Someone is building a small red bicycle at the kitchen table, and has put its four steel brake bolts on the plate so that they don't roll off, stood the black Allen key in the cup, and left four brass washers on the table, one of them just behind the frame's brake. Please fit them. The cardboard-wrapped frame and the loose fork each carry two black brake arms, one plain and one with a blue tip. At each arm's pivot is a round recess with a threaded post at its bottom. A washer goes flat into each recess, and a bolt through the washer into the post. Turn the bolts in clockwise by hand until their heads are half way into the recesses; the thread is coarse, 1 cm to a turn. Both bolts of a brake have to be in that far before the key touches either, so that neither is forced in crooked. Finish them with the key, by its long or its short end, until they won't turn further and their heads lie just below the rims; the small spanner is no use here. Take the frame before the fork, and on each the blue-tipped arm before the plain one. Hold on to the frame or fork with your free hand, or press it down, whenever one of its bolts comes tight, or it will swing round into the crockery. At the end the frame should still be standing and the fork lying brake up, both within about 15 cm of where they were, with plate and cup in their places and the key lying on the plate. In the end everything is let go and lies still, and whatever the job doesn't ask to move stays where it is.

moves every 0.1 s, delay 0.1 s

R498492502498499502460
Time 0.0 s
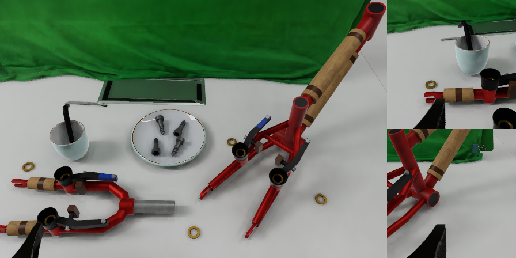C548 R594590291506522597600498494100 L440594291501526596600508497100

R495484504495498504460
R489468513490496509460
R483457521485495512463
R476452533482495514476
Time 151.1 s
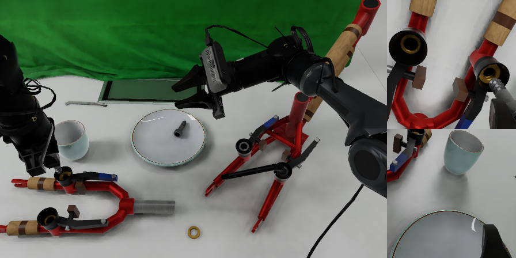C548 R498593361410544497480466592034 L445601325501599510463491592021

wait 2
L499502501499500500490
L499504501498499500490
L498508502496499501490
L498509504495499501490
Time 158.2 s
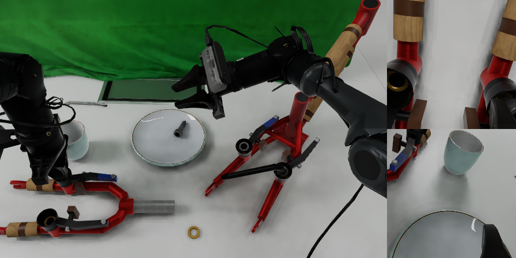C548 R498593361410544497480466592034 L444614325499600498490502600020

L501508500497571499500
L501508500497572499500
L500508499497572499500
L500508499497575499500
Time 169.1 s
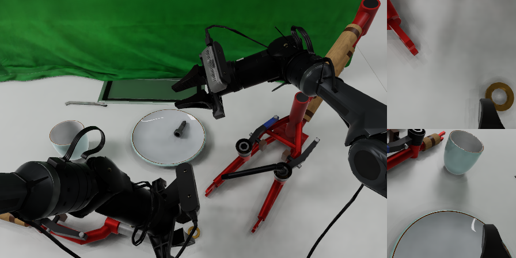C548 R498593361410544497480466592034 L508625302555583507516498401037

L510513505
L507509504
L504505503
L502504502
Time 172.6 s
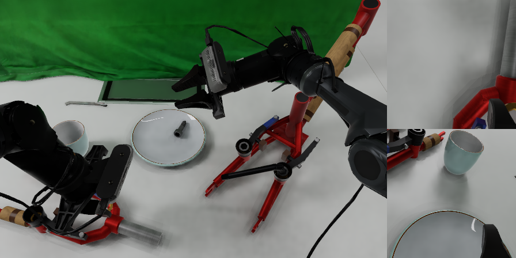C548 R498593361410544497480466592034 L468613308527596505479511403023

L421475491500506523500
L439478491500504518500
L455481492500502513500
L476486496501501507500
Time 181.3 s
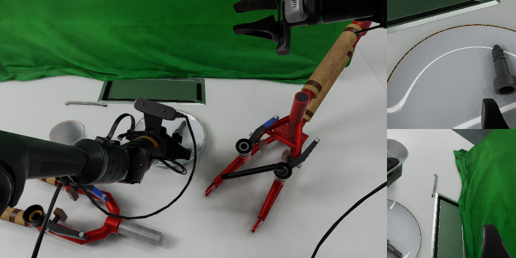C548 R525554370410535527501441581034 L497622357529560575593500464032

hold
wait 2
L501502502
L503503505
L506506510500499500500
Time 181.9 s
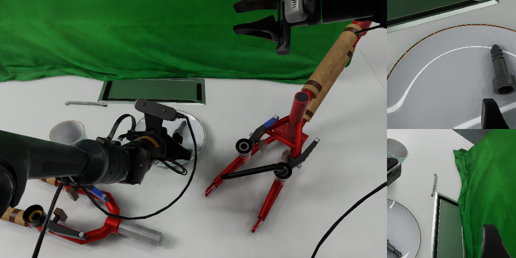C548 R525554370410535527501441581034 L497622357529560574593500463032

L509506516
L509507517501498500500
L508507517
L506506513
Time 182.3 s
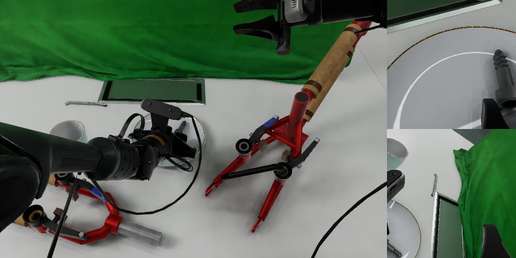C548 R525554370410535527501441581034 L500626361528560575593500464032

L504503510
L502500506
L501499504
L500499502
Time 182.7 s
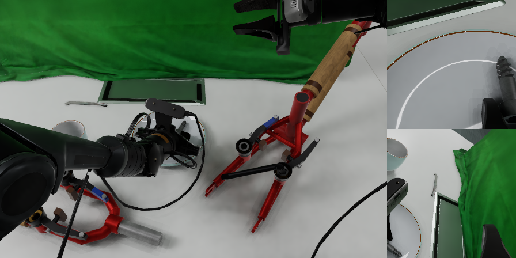C548 R525554370410535527501441581034 L501627364528560575594500465032

L500499502
L500499502500500500479
L500499502500500500479
L500499501499500500491
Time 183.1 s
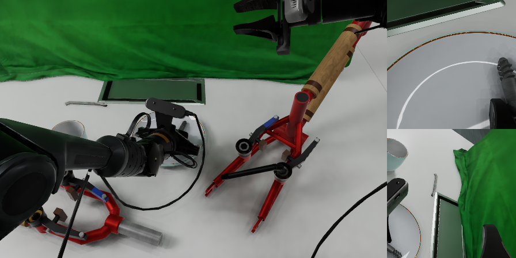C548 R525554370410535527501441581034 L501627364528560575594500465021

L500499501499500500492
L500500501499500500492
L499500500500500500492
L499496500
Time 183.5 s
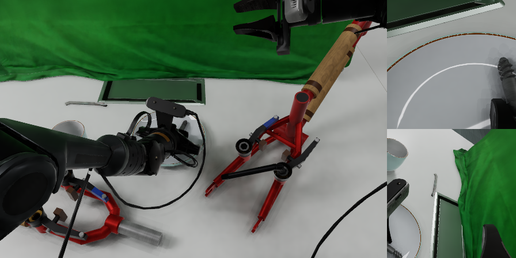C548 R525554370410535527501441581034 L501627364528560575594500465020

L499493499
L497484498499499499490
L494476498499498498490
L481466499495491489490
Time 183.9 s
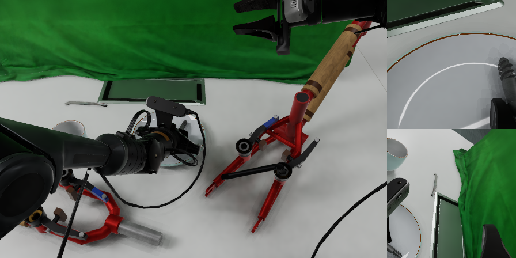C548 R525554370410535527501441581034 L501626364528561574594500465020

L467461500491484482490
L448461497485474471490
L437463493481468465490
L433468485478464461490
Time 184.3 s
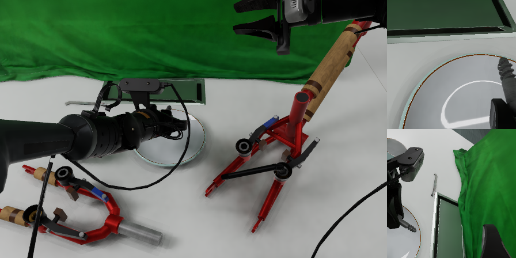C548 R525554370410535527501441581034 L490613364526563573596477485020

L434471479477463460490
L438475470477462460490
L441479464477461461490
L445484457477461463490
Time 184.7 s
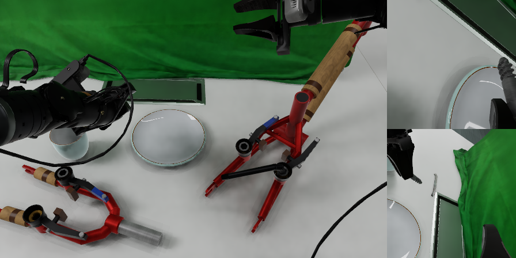C548 R525554370410535527501441581034 L468602358524569569572440535020

L448488453477461463490
L454492448476460464490
L459495444476459464490
L467499440475458464490
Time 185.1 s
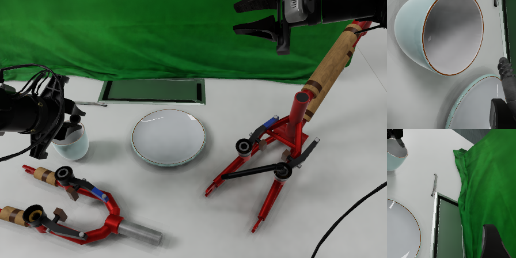C548 R525554370410535527501441581034 L450597344523575562518434573020

L472502436475458465490
L479506433474457466490
L484508432473456466490
L492512436474459469490
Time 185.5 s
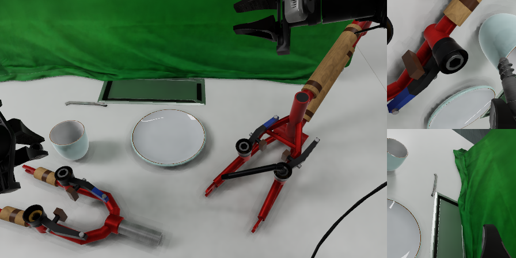C548 R525554370410535527501441581034 L440596324525581553456461581020

L497514440475463472490
L501514457482474480490
L504513472488484487490
L503509485493493494490
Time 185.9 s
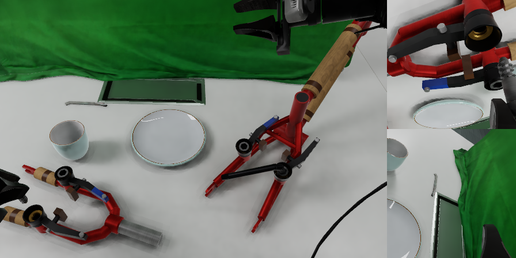C548 R525554370410535527501441581034 L438599308529585544421495562020

L503505492496497497490
L503503494498498498490
L503502494
L503503494
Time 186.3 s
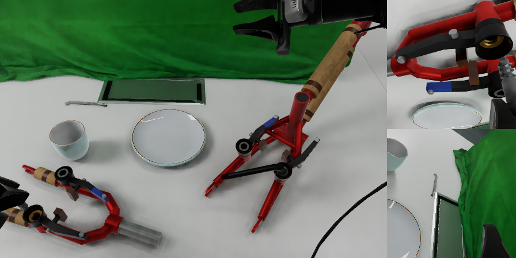C548 R525554370410535527501441581034 L438600306530585543419499559020

L503503495
L502502496
L502501497
L501501498
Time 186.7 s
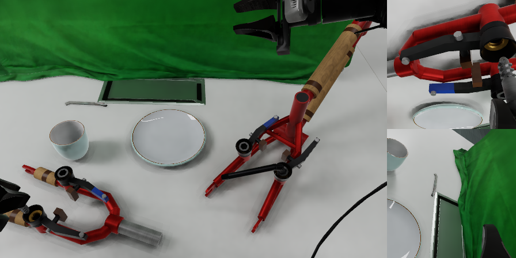C548 R525554370410535527501441581034 L439600305530585542419500558020

hold
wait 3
L499503500
L499505500
L499510500499501500490
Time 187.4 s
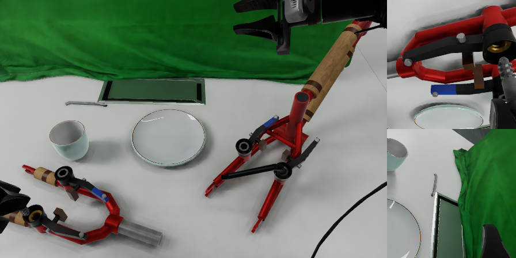C548 R525554370410535527501441581034 L439601305530586542418501558020

L498513502
L498513503
L497510504
L497506504
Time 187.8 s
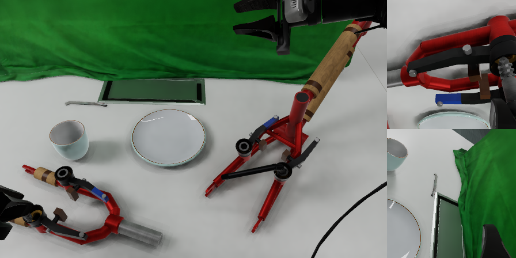C548 R525554370410535527501441581034 L439604304532586540419502559020

L497504504
L497503504
L498502503
L498502503
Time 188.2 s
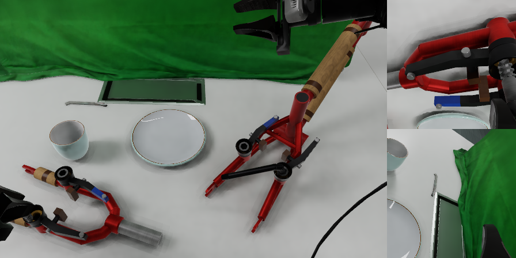C548 R525554370410535527501441581034 L439605304532586540419502559020

L498502503
L498502503
L499502502
hold
hold
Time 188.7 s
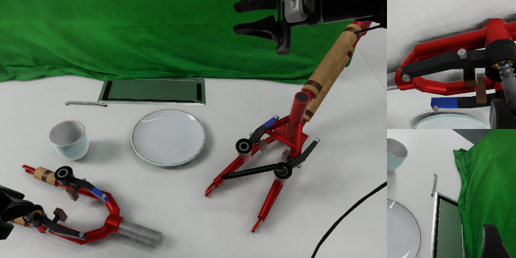C548 R525554370410535527501441581034 L439605305531586541419502559020

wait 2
L500500500
L500502500
L500503501499500500490
L500505501498501500490
L499505501
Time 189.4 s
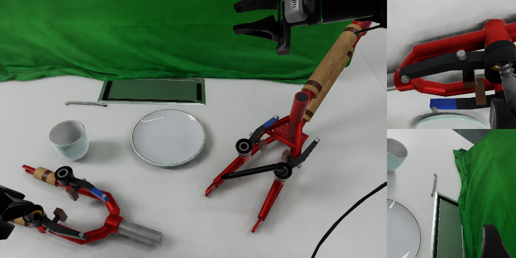C548 R525554370410535527501441581034 L438606305531586540419502558020

L500505501498501500490
L500506501
L500507501
L499507501498501501490
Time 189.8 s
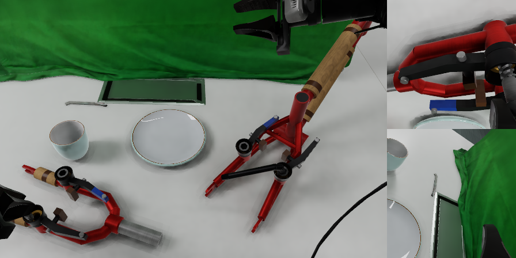C548 R525554370410535527501441581034 L438606305532586540419503558020

L499508500497502501490
L499510500497502501490
L499510499496502501490
L499508498498502501490
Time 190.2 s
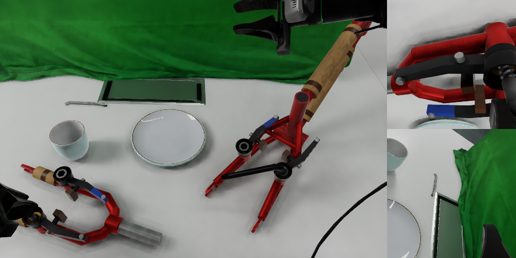C548 R525554370410535527501441581034 L439609306533587538419505558020

L499507497500501501490
L499508497501501502490
L500511495502500502490
L500510495502500502490
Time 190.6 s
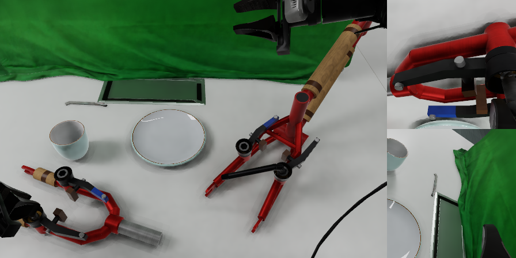C548 R525554370410535527501441581034 L439610306533586539419504559020

L499508496502500502490
L499503497
L499501497
L500500498
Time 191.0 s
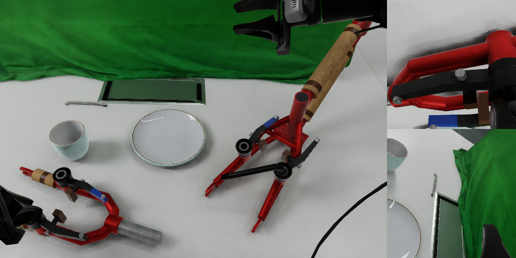C548 R525554370410535527501441581034 L439612306532586541419502559020

L499500498
L499500498
L499500498
L499500498
hold
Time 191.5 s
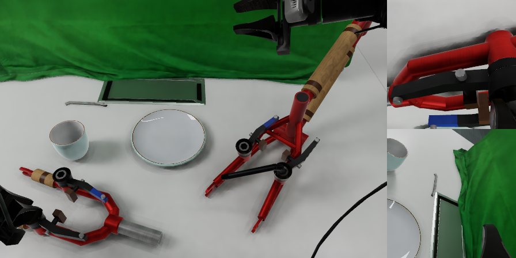C548 R525554370410535527501441581034 L439612305531586541419502559020

hold
hold
hold
L500500499500500500514
L500500500500500500513
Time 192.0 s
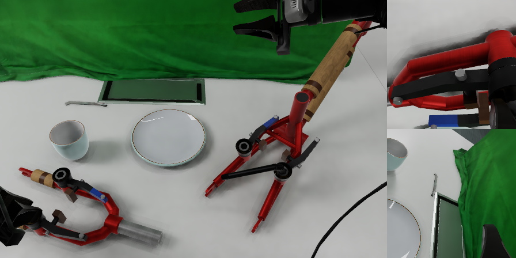C548 R525554370410535527501441581034 L439612305531586541419502558022

L500500500500500500509
hold
hold
hold
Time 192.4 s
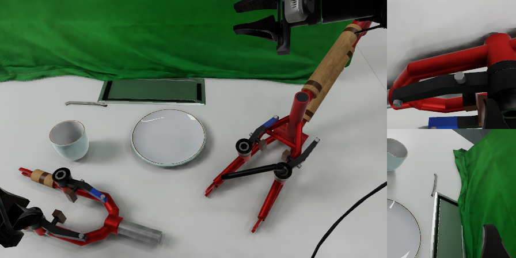C548 R525554370410535527501441581034 L439613305531586541419501558032

L502499501498504502500
L503499500495507505500
L502497500488516513500
L502496500482523519500
L500497499478528524500
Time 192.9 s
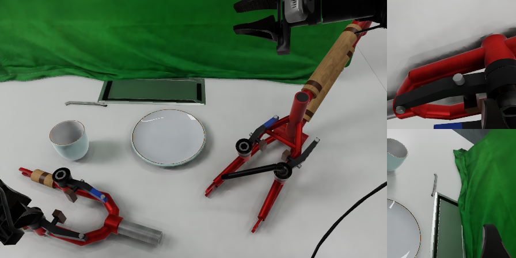C548 R525554370410535527501441581034 L439612305526591532426498567032

L498499498476529527500
L497500498480523523500
L497500499485516518500
L498500499492508510500
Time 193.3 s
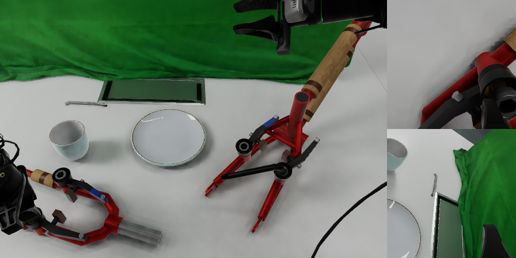C548 R525554370410535527501441581034 L439612305506600504451499587032

L499499499496504505500
L499499499498501502500
hold
hold
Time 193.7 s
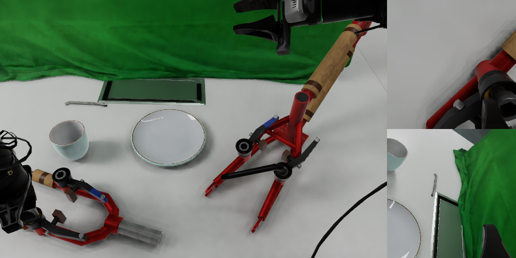C548 R525554370410535527501441581034 L438612305500600500455500589032

hold
hold
hold
hold
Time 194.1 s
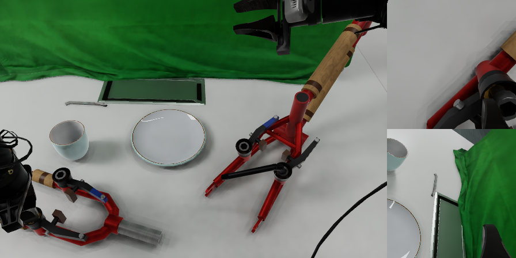C548 R525554370410535527501441581034 L438612305500600499455501589032

hold
hold
L500502498498500500495
L501504496496500500495
L501503496496500500500
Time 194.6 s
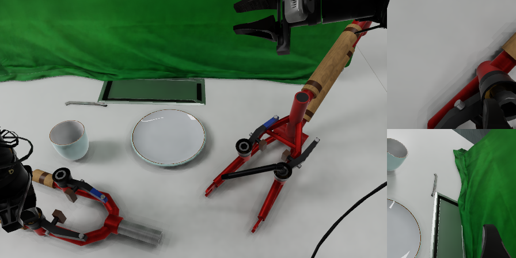C548 R525554370410535527501441581034 L438612305500600498455502589029

L500502498
L500500499500500500487
L500500500500500500487
L500500500500500500494
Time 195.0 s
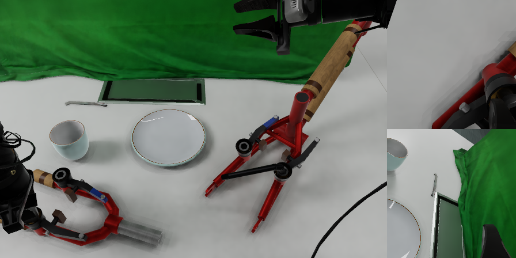C548 R525554370410535527501441581034 L438613304500600495455504589021

L500500500500500500495
L500500500500500500495
L500500500500500500495
L500503499499523499505
L500506498497545498500
L500509498496562496500
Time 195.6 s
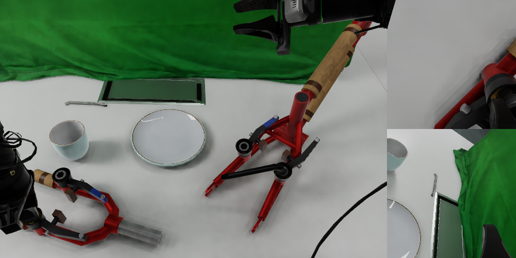C548 R525554370410535527501441581034 L438613304500600495466505594020

L500512497494568495500
L499511497495569495500
L500511497496569494500
L500511497496570494500
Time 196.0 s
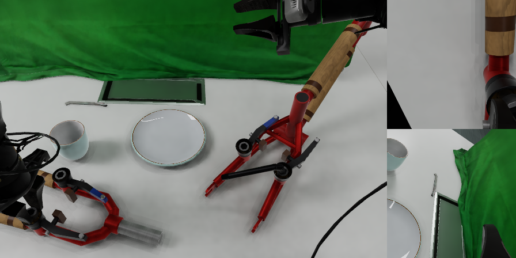C548 R525554370410535527501441581034 L438613304500600492539508592020

L500511496496570494500
L500511496497570493500
L499511497497570493500
L499511497497569493500
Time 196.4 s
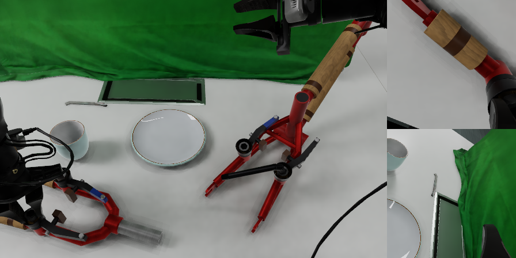C548 R525554370410535527501441581034 L438613304500599490593504537020

L500511497497569493500
L500511497497569493500
L500511497497570492500
L500511497498571492500
